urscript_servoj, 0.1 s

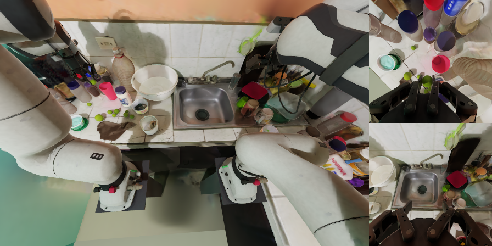R joints -5 -64 -6 -162 0 126 -10, 350 -350 566, 48 2 -88, 2 -100 -1, 88. L joints -9 13 35 -117 -14 126 -23, 529 536 378, 3 -5 -100, 84 -55 5, 31. Camera -110 6 882, 53 -5 -85, -5 -100 3
servoj([-0.0829, -1.1134, -0.1017, -2.8323, -0.0077, 2.1951, -0.1662]) # right
rq_move(0) # right
servoj([-0.1643, 0.2266, 0.6137, -2.0490, -0.2385, 2.2077, -0.4088]) # left
rq_move(165) # left

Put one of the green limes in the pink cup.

servoj([-0.1498, 0.4396, 0.5435, -1.8790, -0.2844, 2.2252, -0.3523]) # left
rq_move(255) # left
